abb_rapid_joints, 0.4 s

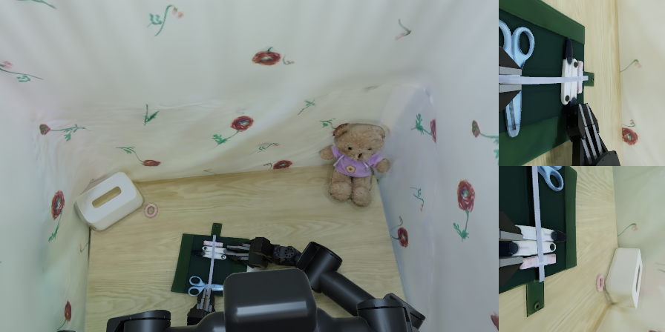R joints -4 -28 48 -96 -7 5 29, 292 74 27, 20 89 -40, 98 -22 1, 17. L joints -1 57 -94 -111 25 -30 70, 161 154 30, 87 -14 -47, -15 -99 1, 10. Camera 9 30 1366, 40 -2 -92, -5 -100 0
T_ROB_R: MoveAbsJ [-3.8,-27.9,48.4,-95.9,-6.8,4.7,28.9], vmax, fine, tool0;
T_ROB_R: g_MoveTo 16.8;
T_ROB_L: MoveAbsJ [-1.0,57.0,-93.5,-110.6,24.7,-29.9,69.9], vmax, fine, tool0;
T_ROB_L: g_MoveTo 9.5;

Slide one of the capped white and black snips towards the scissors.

T_ROB_R: MoveAbsJ [-1.5,-29.5,50.0,-98.5,-5.5,4.0,28.7], vmax, fine, tool0;
T_ROB_R: g_MoveTo 0.0;
T_ROB_L: MoveAbsJ [-1.0,57.3,-93.5,-111.3,24.7,-29.5,70.0], vmax, fine, tool0;
T_ROB_L: g_MoveTo 0.0;
